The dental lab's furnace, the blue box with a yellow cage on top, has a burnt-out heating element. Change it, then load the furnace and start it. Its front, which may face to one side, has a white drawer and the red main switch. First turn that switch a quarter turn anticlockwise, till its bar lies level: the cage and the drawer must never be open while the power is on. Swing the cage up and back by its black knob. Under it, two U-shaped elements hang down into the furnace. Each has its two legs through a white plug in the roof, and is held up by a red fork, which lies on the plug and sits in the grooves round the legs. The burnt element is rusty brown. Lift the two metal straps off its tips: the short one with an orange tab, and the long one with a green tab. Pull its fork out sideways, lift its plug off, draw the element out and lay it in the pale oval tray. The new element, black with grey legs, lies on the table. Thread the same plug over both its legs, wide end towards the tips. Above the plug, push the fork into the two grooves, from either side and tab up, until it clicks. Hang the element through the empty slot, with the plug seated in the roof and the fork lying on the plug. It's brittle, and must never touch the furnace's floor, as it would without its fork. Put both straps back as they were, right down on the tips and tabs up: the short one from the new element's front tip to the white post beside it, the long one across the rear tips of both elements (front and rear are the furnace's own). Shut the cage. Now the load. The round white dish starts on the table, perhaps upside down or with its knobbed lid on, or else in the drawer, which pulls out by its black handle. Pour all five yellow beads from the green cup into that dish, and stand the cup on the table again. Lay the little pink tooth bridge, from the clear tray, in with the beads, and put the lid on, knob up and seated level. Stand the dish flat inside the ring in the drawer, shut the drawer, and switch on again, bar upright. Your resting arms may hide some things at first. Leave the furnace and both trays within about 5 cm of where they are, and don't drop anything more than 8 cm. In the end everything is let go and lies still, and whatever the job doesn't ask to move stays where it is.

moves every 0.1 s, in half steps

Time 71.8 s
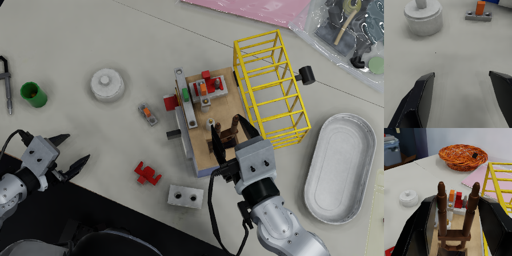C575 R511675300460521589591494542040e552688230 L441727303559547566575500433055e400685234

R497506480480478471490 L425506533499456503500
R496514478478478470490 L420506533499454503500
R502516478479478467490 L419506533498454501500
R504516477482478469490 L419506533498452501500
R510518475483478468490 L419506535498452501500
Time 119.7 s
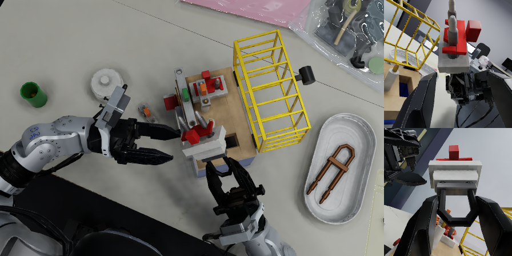C575 R509688286454446570584449516037e542702217 L493683292598487486481443420050e413696270

R499494498 L497498508
R500494500 L497498508
R500494500 L497498508
R499494498 L497500508
L498500505
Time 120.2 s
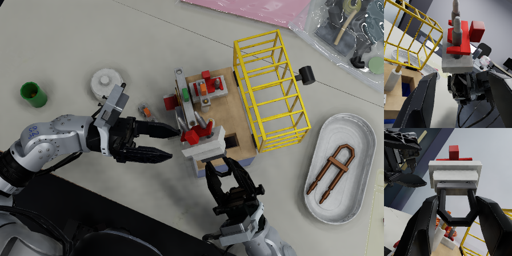C575 R509687285453445569584449516037e542702217 L492683293598487487482444419050e413696270

hold
hold
hold
L508500499499500498500
L515500501497498499500
L523500500
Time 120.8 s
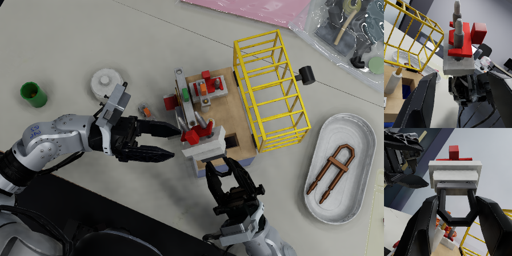C575 R509687285453445569584449516037e542702217 L494683293598487488482444419050e414696270

L523500498
L519500495
L517500494
L519500493
L519498495
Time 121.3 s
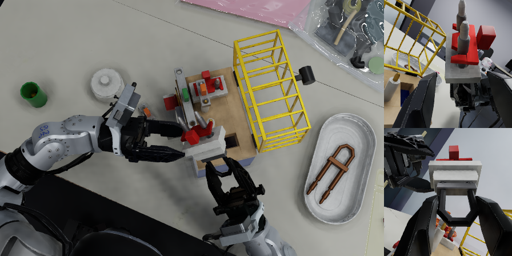C575 R509687285453445569585449516037e542702217 L498683293598487488483444419050e417697272

L519498495
L511500496
L507502495
L503502497
L503502497
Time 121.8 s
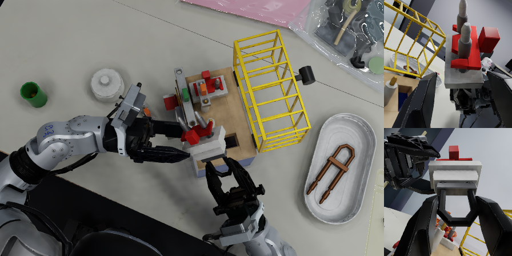C575 R509687285453445569585449516037e542702217 L499683293598487488483444419050e418698273

L502500495
L503500497
hold
hold
hold
L499500498500500500460
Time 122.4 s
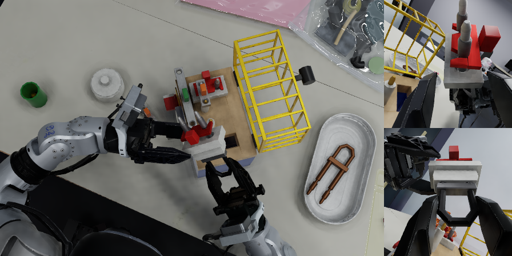C575 R509687285453445569585449516037e542702217 L500683292598487488483443419043e418698273

L499500498500500500460
L500500500500500500463
L500500500500500500465
L500500500500500500465
L500500500500500500465
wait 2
L495496504
L492492507
